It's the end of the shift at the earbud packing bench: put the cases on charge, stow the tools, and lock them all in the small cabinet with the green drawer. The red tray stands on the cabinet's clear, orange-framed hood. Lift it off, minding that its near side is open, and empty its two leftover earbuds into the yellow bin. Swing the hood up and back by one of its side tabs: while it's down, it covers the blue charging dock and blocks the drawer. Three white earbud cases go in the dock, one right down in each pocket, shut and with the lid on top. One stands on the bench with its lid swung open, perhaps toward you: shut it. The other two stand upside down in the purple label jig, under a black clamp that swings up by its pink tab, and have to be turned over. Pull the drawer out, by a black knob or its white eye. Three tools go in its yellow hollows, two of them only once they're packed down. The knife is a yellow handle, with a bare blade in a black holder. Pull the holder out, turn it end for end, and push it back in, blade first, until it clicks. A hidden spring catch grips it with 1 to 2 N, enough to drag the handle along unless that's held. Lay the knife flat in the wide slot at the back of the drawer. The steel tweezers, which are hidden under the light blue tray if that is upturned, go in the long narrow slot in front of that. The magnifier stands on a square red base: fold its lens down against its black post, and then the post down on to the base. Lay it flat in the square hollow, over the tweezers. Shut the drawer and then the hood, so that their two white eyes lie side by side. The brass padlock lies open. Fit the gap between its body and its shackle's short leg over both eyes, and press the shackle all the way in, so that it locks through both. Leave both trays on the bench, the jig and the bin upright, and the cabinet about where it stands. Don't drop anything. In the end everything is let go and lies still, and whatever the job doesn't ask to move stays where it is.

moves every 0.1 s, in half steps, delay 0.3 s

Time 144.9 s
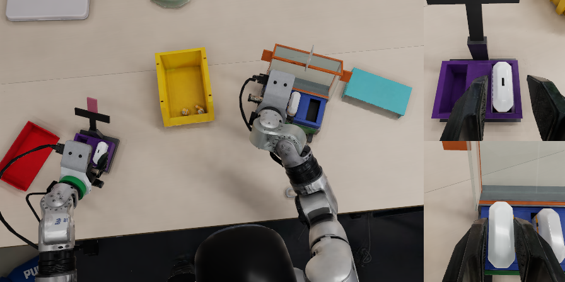C574 R537711343522562575596500473022e553694277 L438717310521561577596501472033e437684231

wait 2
R500510502 L500508502
R500518502498500500490 L501514506
R500520500 L503514507
R499524496 L505516505
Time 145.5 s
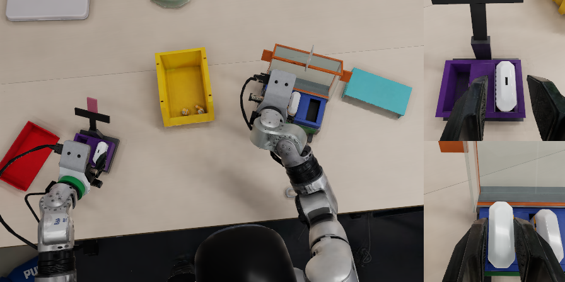C574 R538710343522562575596500472022e553694277 L437717310520561577596502473033e437684231

R497524495 L505518505
R498522498 L505516505
R498522498 L507516503
R498524498 L507516503
